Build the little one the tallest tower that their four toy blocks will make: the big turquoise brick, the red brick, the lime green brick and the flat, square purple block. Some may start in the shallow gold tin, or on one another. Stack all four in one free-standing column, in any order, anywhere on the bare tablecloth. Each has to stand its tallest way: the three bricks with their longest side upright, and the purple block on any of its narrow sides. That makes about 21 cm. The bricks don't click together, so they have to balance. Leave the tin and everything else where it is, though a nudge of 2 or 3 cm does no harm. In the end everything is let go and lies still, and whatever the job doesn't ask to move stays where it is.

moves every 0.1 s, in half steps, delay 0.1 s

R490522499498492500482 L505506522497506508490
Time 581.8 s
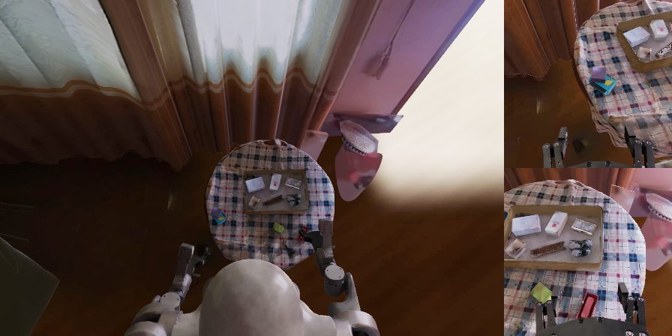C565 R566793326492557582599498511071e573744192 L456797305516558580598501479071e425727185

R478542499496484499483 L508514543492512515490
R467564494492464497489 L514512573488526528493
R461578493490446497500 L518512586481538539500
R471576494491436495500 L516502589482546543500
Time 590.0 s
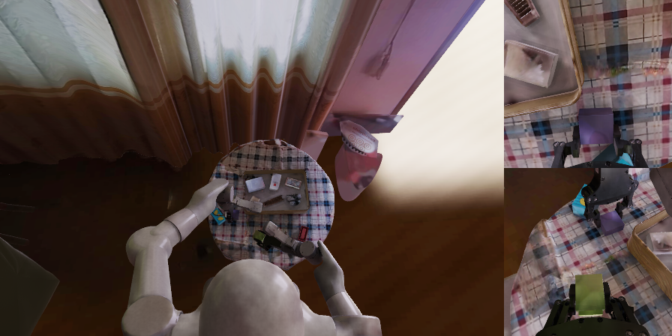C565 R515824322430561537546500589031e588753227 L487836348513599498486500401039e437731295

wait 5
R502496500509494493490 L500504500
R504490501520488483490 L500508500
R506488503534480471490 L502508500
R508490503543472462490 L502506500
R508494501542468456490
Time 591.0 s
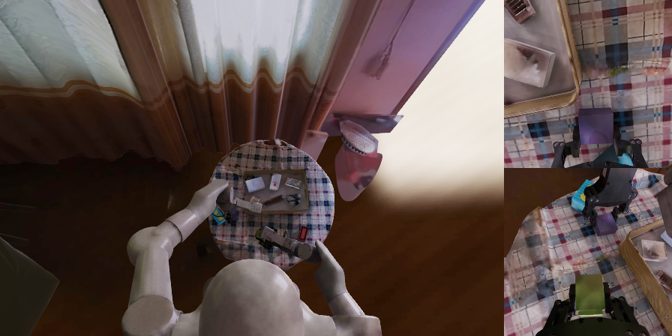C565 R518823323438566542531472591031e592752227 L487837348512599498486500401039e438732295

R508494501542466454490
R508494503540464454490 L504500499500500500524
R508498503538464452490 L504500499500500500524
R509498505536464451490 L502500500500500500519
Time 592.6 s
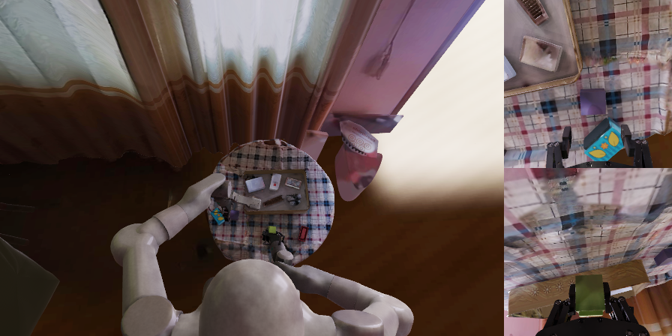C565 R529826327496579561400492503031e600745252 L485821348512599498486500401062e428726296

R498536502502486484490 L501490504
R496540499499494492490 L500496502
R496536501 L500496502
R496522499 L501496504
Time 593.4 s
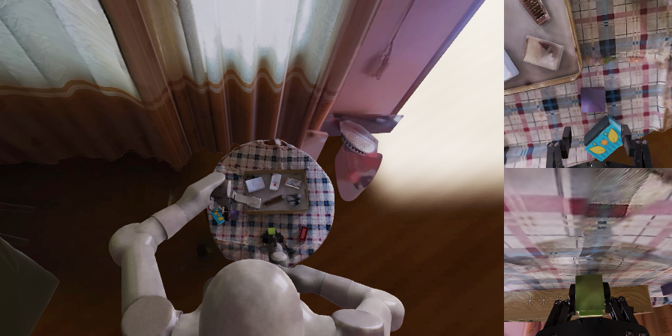C565 R529834327498579561400500497031e596747254 L485821348512599498486500401062e427725296

R496500499 L503496504
R496500499 L503496504
R496500499 L502496502
R496500499 L502496502
L502496502
L502496502
L502496502
L501496504
L501496504
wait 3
R500504500
R500508500
R502510500
R502508500
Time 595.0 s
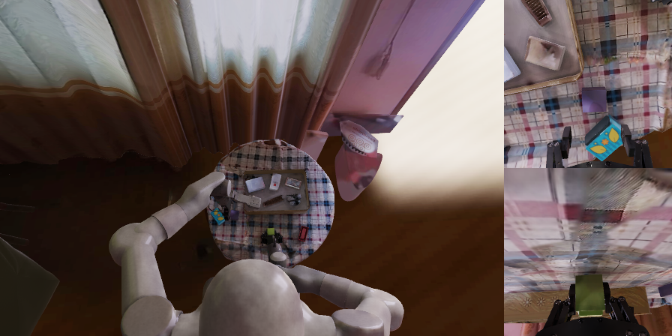C565 R529835327498579561400500497031e595747254 L485820348512599498486500401062e427725296

R502504500
hold
R502502500500500500524
R502502500500500500524
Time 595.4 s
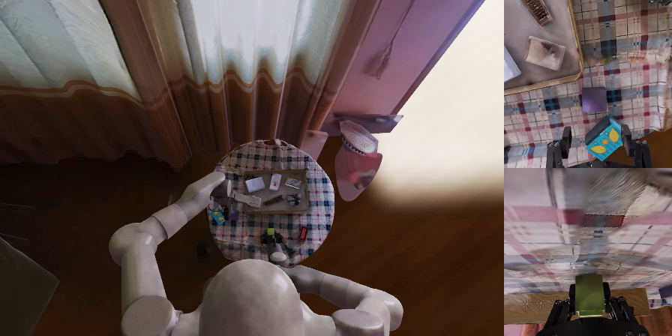C565 R529835327498579561400500497035e595747254 L485820348512599498486500401062e427725296

R504502499500500500519
R504502499500500500505
R506502499
R506502501
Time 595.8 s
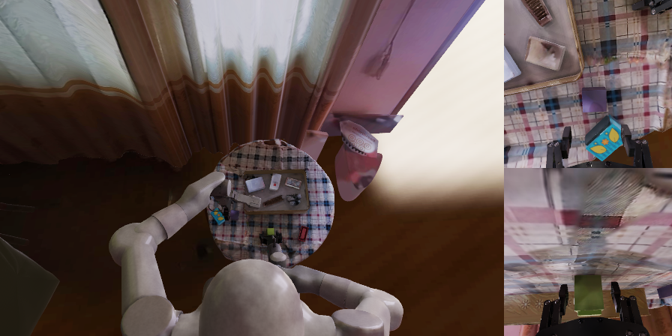C565 R529836327497579561400499496054e596747254 L485820348512599498486500401062e427725296

R506502501
R505490493
R506480487
R507462475 L493500491505510505500
R506448467 L483498482509518509500
R527444464496508501500 L476498475517536520500
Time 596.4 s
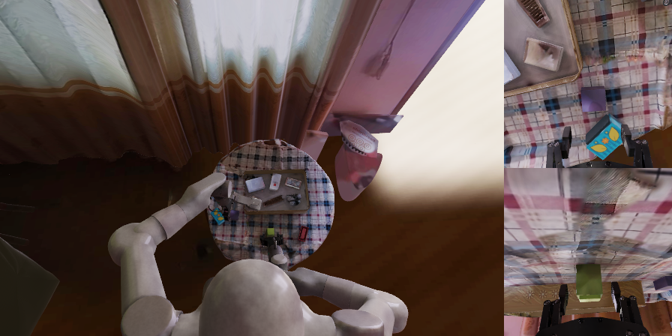C565 R529828323497579561400500496054e600745252 L484820347510600501480503402062e426724296

R552444465494516501500 L472498474524550529500
R591454471490526501500 L480498472525556533500
R616464474486534502500 L481498476521556535500
R628482488488536500500 L483500478515552536500e522464529
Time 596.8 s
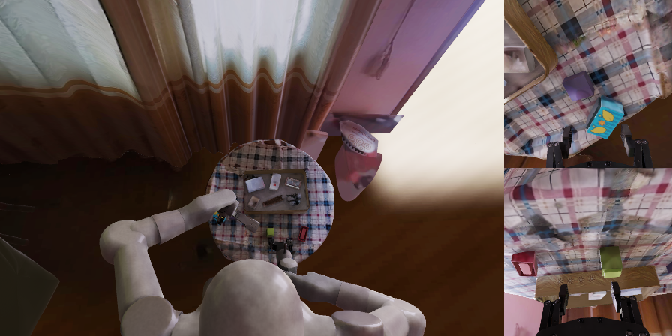C565 R544819316506584554401499513054e608740247 L479819343490598518443509418062e424719298

R619496496490534499500 L483502482513546535500e532466530
R588520510494524499500 L483510494510536529500
R559534520496516499500 L486522498507524521500
R533538520498508498500 L486528504504512512500
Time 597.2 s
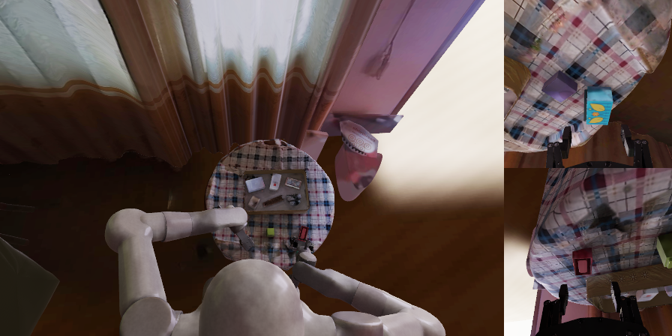C565 R562822316515587547405500530054e614735244 L477821341477593530423501436062e429716302

R517530520 L488532504
R508516513 L492522501
R505504505 L497510496
L500504498
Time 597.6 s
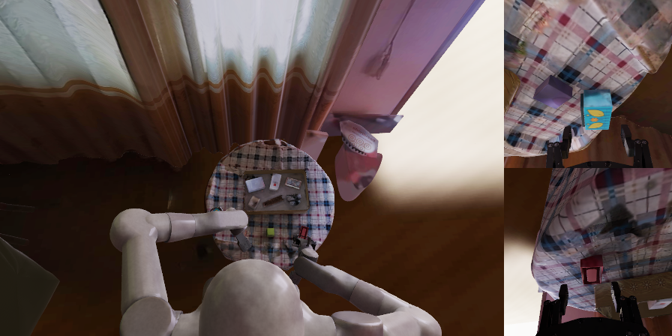C565 R564826319516587548405500531054e613736244 L475824342476592530422500437062e431717302

L500504498
L497504496
L499504496
L499504496
L497504496
L497504496
L499504496
L499504496
L497504496
L497504496
R501510504 L496512499
R501518510 L494522501
R501530520 L491536505
R502540526498500500500 L491546507498502500500
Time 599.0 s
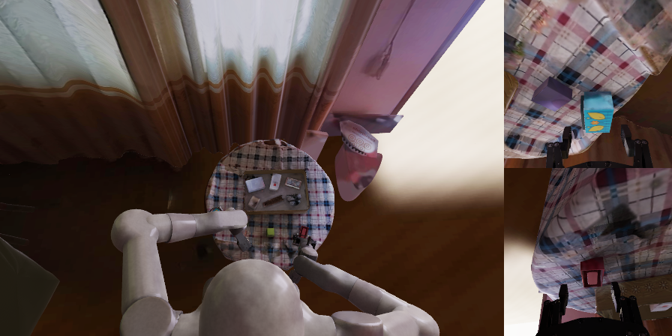C565 R564829321516587547405500531054e611737245 L475828344476592531422501438062e432719302

R503538522 L489544506
R502532518 L490538503498502500500
R502524512 L492528501
R501518508 L494522499
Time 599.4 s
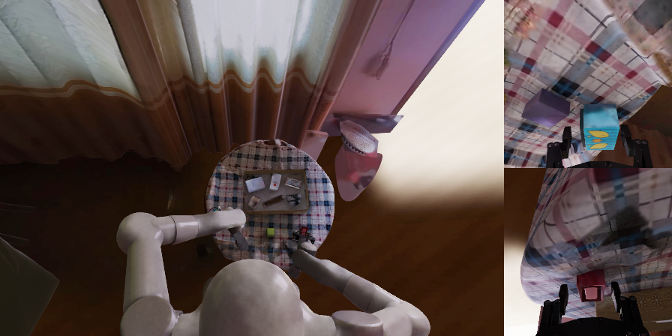C565 R565836325516587547405500532054e608740248 L473835345476592530421500439062e434722300

R499510504 L497512496
R498504500 L499506494
R498502498500498500463 L499504496500502500468
R498502498500498500463 L497504496500502500468
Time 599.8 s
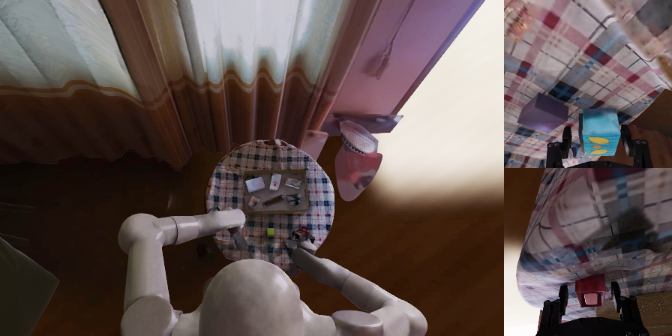C565 R565837326516587547405500532044e607740248 L473836346477592530421500439052e435723300

R500502498500498500474 L497504496500500500478
R500502498500498500488 L497504496500500500489
R499502496500498500488 L497504496500500500489
R499502496498500500488 L497504496500500500489
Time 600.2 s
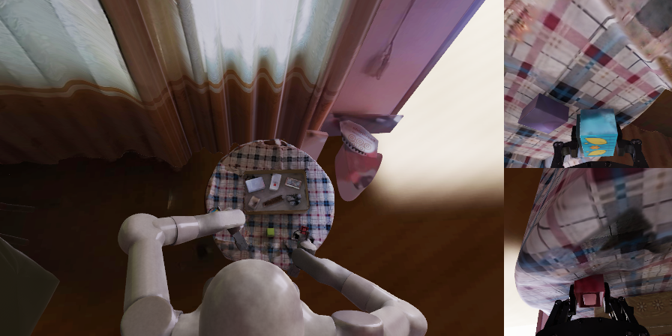C565 R565837326515587547405500531031e608740248 L473836346477592530421500439042e434723300

R502488498 L497492496
R502476498 L497478496
R502458500 L498458500
R500446500 L498448502
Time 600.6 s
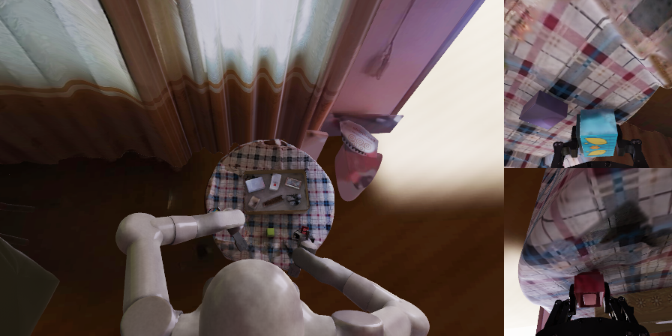C565 R565833326516588546405501531031e609739248 L473832345477593530421500439042e432721301

R500456502 L499456504
R501468504 L499468504
R502484502 L500484502
R502494502 L500494502
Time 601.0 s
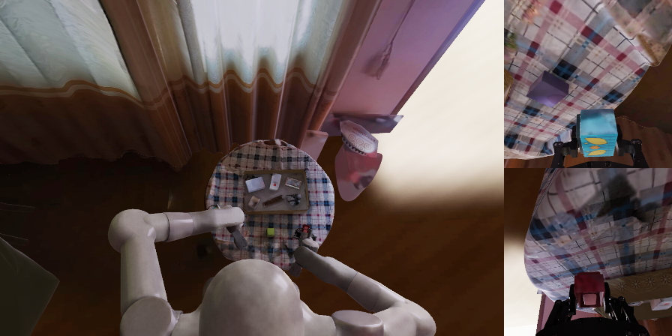C565 R565826326515587546405500531031e611737248 L473825345477592530421500439042e429717302

hold
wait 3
L506482497498496488490
L513466494499492476490
L529456492496484456490
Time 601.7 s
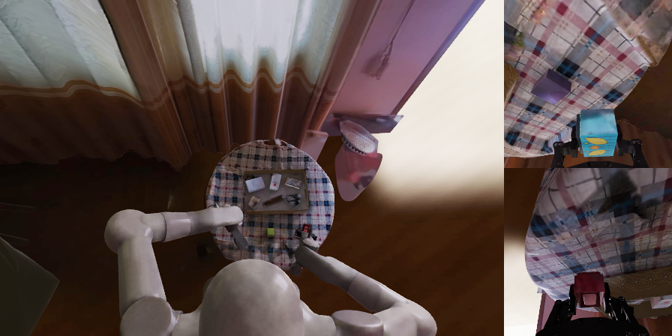C565 R565826326516587546405500531031e612737248 L474822344484594529423506437042e424715299

L546454484492478441490
L546462482487476435490
L543472478483476436490
L538478481477476439490
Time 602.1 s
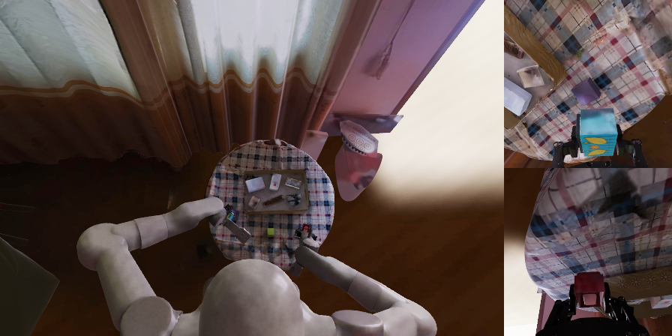C565 R565826326515587546405500531031e612737248 L485813341524595520444531423042e410715291

L538482481473478439490
L536484483470478442490
L536488481466478442490
L538492483464482444490e510548472
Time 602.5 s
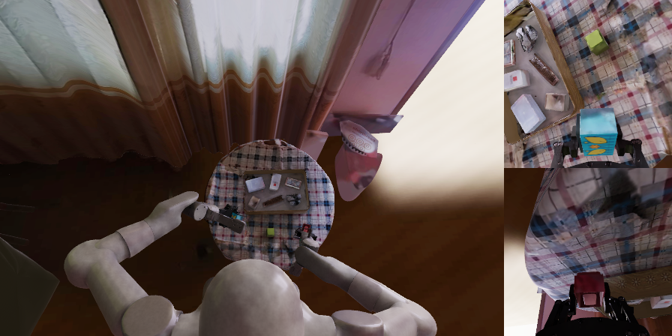C565 R565826326515587546405500531031e612737248 L494808336562578507471531409042e405720283

L538498481460484445490e526558480
L543506478459488449490
L541514478459492453490
L530526486467496464490
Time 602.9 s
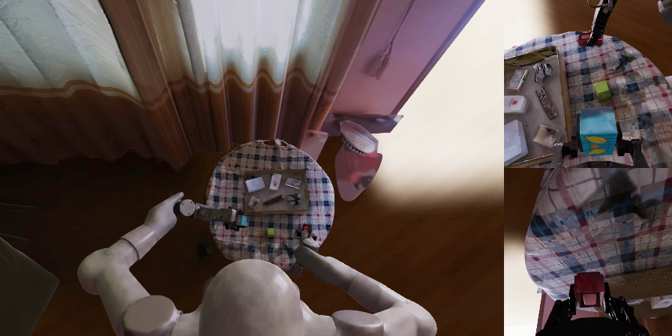C565 R565826326515587546405500531031e612737248 L503807332587549494487510401042e412730281

L517542492477498477490
L510542497488498489490
L503542495
L500524498
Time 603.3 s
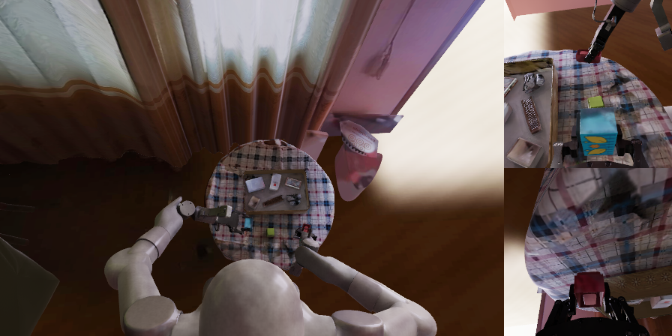C565 R565826326515587546405500531031e612737248 L505815331592539490489501401042e422738282

L502510498
hold
hold
hold
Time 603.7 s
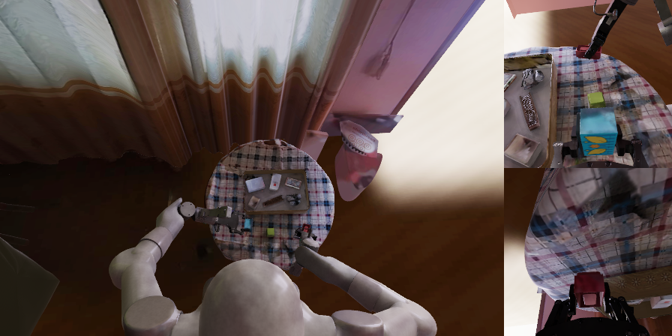C565 R565826326515587546405500531031e612737248 L505816331592539490489501401042e424739283

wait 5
L514496498
L528494496
L549488491
L565486489
L573484488
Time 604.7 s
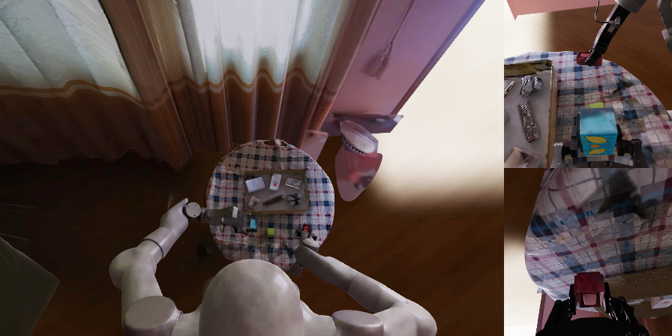C565 R565826326515587546405500531031e612737248 L514814330592539491490501401042e426739283

L573484490
L565498491
L557514492
L534530495
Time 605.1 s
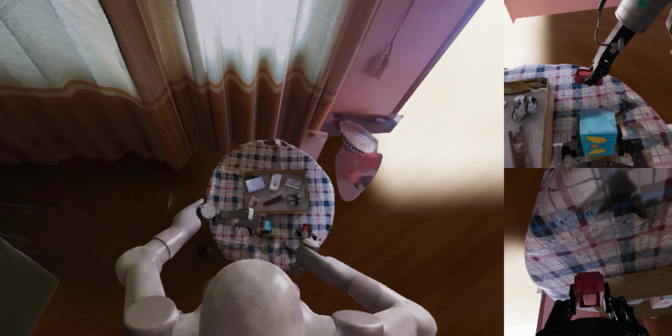C565 R565826326515587546405500531031e612737248 L528813329592538490489501401042e430740284

L514538496
L501534496
L501524496
L497516496
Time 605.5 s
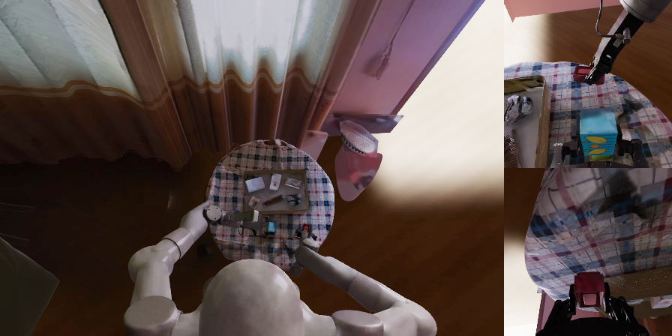C565 R565826326515587546405500531031e612737248 L530819328592538491489501401042e437742284

L499512496
L500508498
L500504498
hold
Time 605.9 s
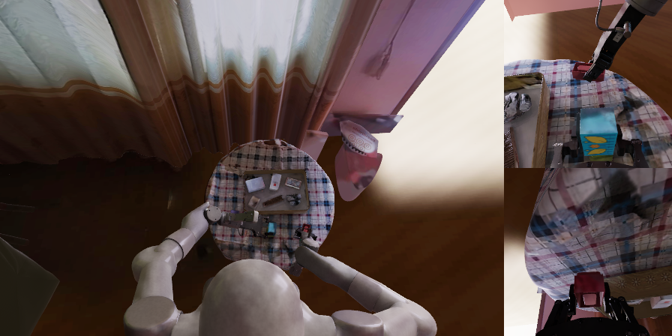C565 R565826326515587546405500531031e612737247 L530820328592539490489501401042e439743284

hold
hold
R496482501500504512490 L500502498498500502526
R492464501499510524490 L500502498498500502526
R491444505498522541490 L498500500500500500519
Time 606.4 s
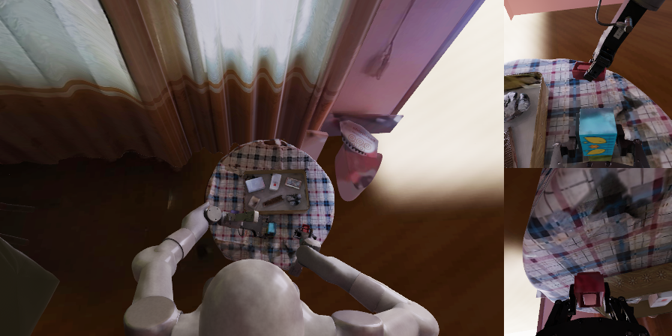C565 R564823326509589545406492534031e614734246 L530820328591539490489500401062e439743284

R482436504495530553490
R487438508492532558490
R487446508486532558490
R491454507481534555490 L490494501
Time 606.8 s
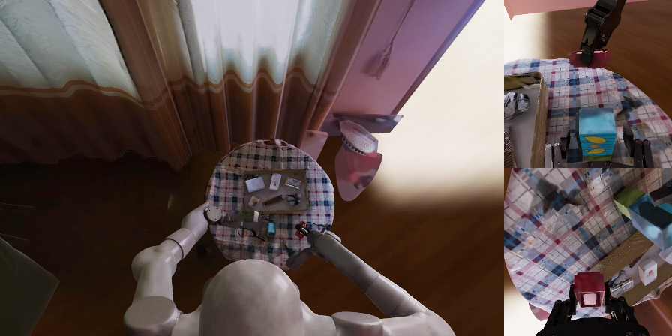C565 R558811326479590538428459556031e620728241 L530820328592539490489500401066e437743284

R489458508477532556490 L480486503
R489464506473530554490 L458472506
R491466509469530553490 L443460510500500502500
R489470508465528551490 L421464527503500522500
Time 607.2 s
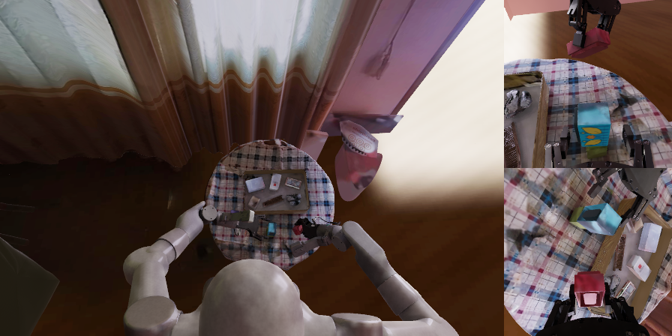C565 R554802326450582528463450578031e622726239 L522816328591539490489500401066e429739284

R489470508460528550490 L408470539505500538500
R485470508456526548490 L408478549509502549494
R483472510456522546490 L412492549510502559494
R481478511455518543490 L422498551510502561500
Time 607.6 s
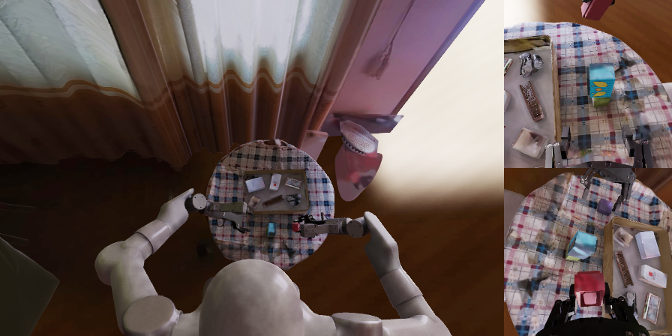C565 R551796326427566515494472596031e618730242 L503813336571569491488499401062e417729287

R483484510453516539490 L426504551510502561500e502460532
R487504510464510529490 L436514545510504557500e521474533
R491522509474506520490e481508541 L447520544507502552500
R494532503485504510490e493498533 L468534531505502538500
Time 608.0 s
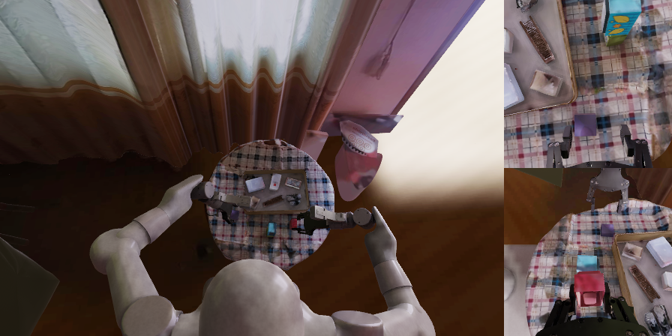C565 R548796327414550505505499600031e613735248 L488817345536593495487500401061e419722293

R500536502 L487544520503502524500
R498520500 L499544506502500512500
R496506501 L506534501
Re507488509 L502520498
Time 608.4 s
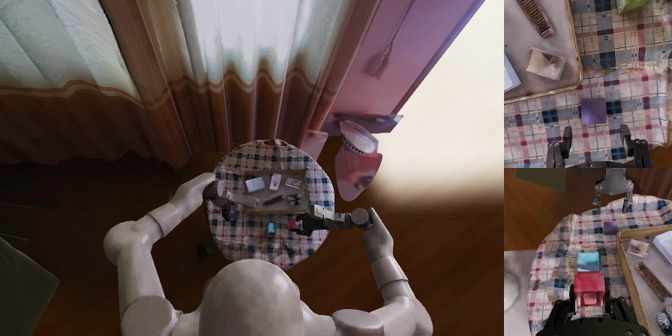C565 R548801327414550505506501600031e613735251 L487825348526596496487500401061e425723297

Re507488509 L502508498
hold
hold
hold
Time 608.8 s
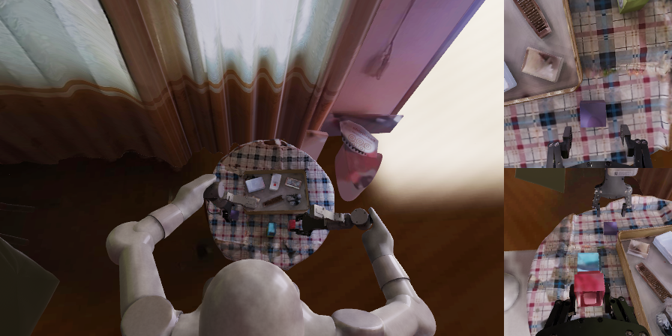C565 R548801327414550505506501600031e613734252 L487825347526596496487500401061e427724297

hold
R490498501 L502512502
R478494501 L504520501
R458488500 L508534499
R443484500 L510544501
R435486499e499496510 L510542499
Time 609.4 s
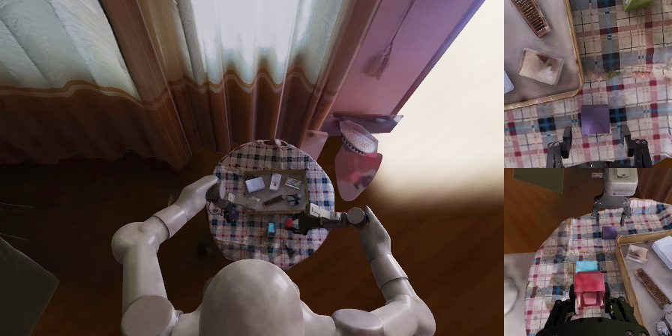C565 R541799328414551505506501600031e613734252 L489832348526596497487500401061e431726297

R435488499e498498512 L508536499
R449502497 L506526499
R455516498 L504520499
R473526498 L502510500
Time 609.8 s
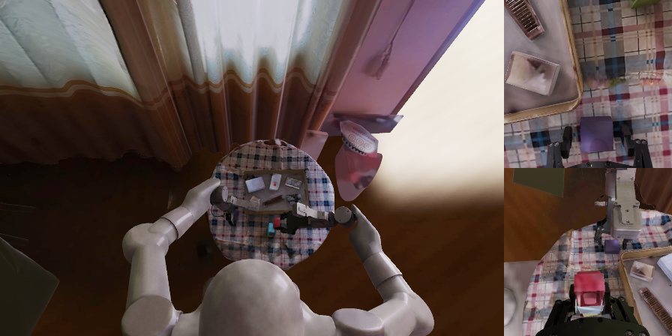C565 R530799328414550505506500600031e611735254 L490837348526596496487500401061e436729296

R490528499
R498524500 L500500500500498500465
R496516501 L500500500500498500465
R496510501 L500500500500500500476
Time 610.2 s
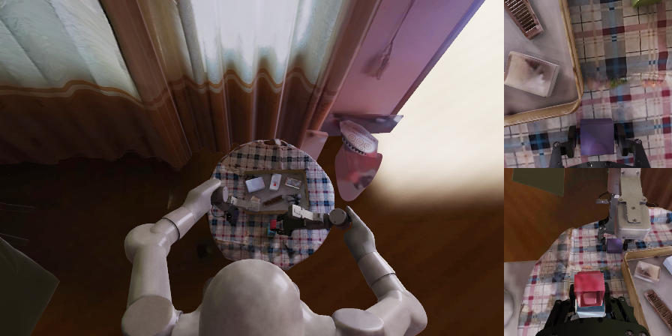C565 R529804328414550505506501600031e609737255 L490838348526597496487500401039e436730296

R498508500 L500498502500500500487
R498504498 L500498502500500500487
L498498502500500500487
L498486502
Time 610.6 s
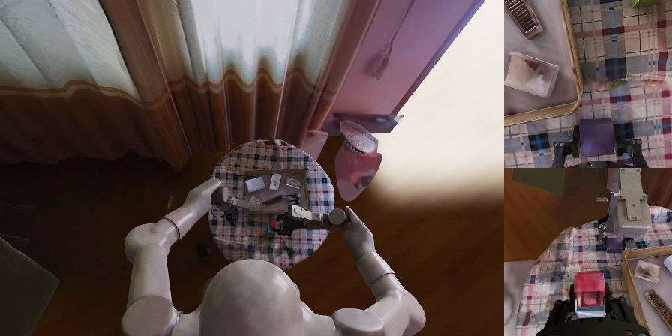C565 R529804328414550505506501600031e608737255 L490838348526597496487500401039e436729296

L500474502
L499456504
Re505492505 L501444504
Re507492505 L501452506
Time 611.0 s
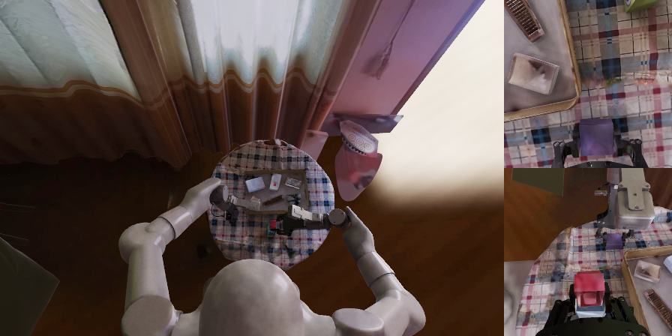C565 R528804328413550505506501600031e609737255 L490831347525597496487499401039e432727297

R504502499 L503464506
L501480504
L501490504
L501496504
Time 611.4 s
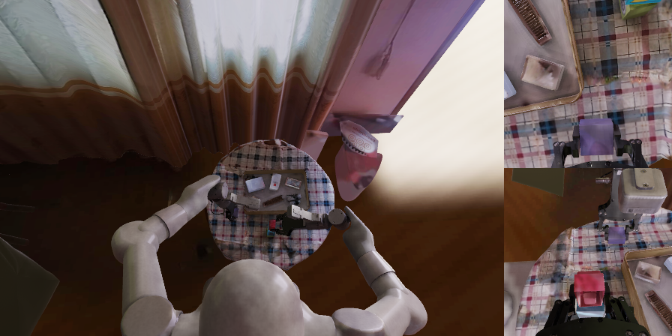C565 R529804328414550505506501600031e609736256 L490827347526597496487500401039e429725297

L501496504
L501496504
L500496502
L500496502
L502496502
L503496504
L501496504
L500496502
L502496502
L502496502
R500500500502500500524 L506480501507510495490
R500500500502500500524 L510466499515520490490
R498500500502500500519 L520448495526536486490
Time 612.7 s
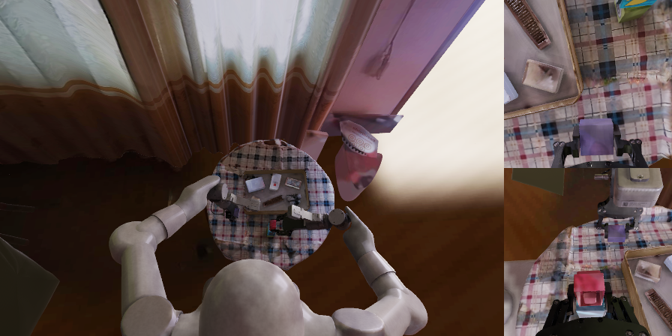C565 R529805328414551505506500600050e609736256 L492824347529596499480505402039e425723296

R496498501500500500505 L532436485534548483490
R496496501 L540436480538552483490
R498496502 L538442481540550484490
R506488501 L536448481543550488490
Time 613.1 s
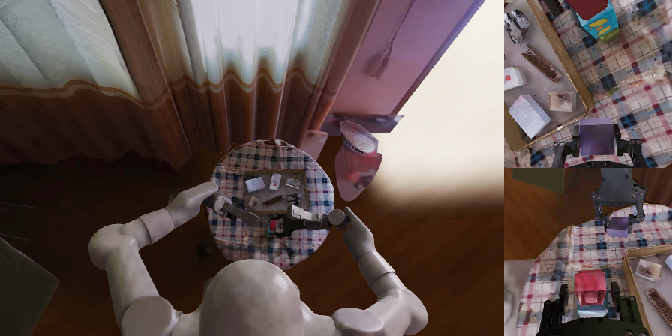C565 R529805327414551504506501600054e610736256 L499812344542590512449535421039e415718293

R516480502 L534452481545550490490
R537464503 L534456481547548491490
R553450503 L532458481550546493490e471494480
R579456501 L531460479552544495490e475498479
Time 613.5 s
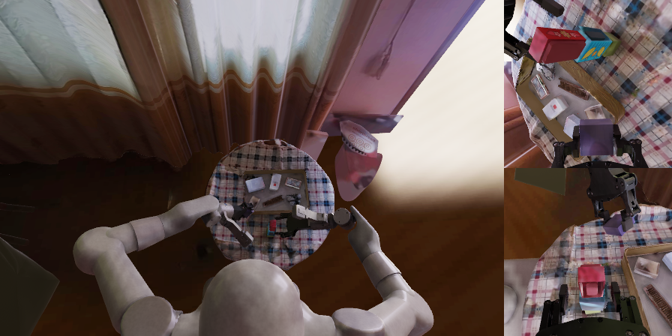C565 R536799327414551504505501600054e613732254 L506803341554580526430560462039e409715290

R597466499 L533464477552542495490
R599484500 L533468475552540499490
R591496502 L531466479555536501490
R563498503e515476504 L532464481557534502490
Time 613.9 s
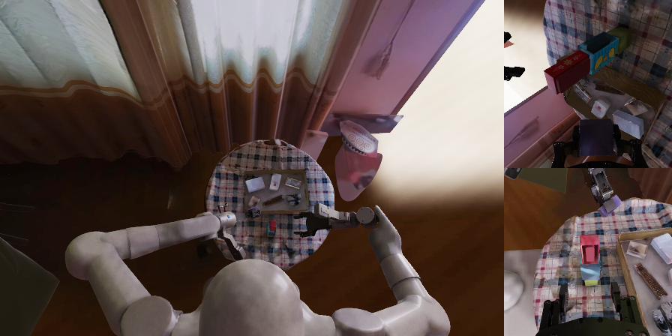C565 R555796325414551504505501600054e619727252 L513795338565566539426567510039e406714288

R543494506e513476508 L532466481557532504490
R519496503 L533468479559530506490
R505496503 L537468479560528508490
R498496502 L537472477560524510490e515518504
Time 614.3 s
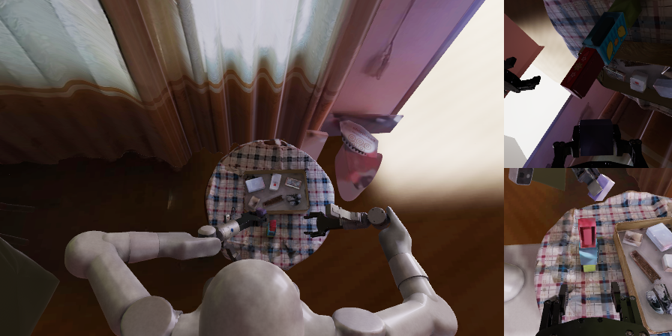C565 R560795326414551504506501600054e621724252 L520789334572549549431548554039e407715289

R498496502 L539470478562522512490e519522503
R498496502e505486509 L537482475558518512490
R496496503e508484511 L537488477554516511490
R501498504 L524510485540510509490
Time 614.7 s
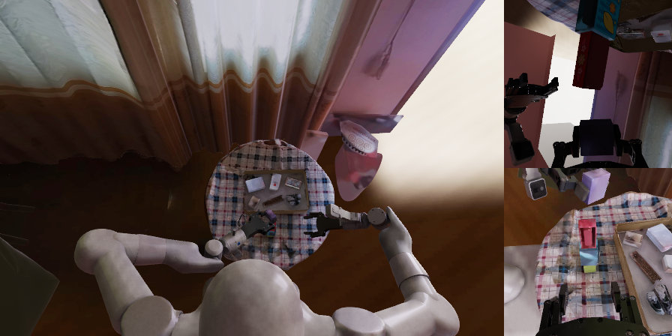C565 R561795326414551504506501600054e621723253 L528783330576531557438511577039e411719290

R499496504 L513524490529506506490
R497496505 L503532495515502504490
R497496505 L500536498
R497496505 L498520500
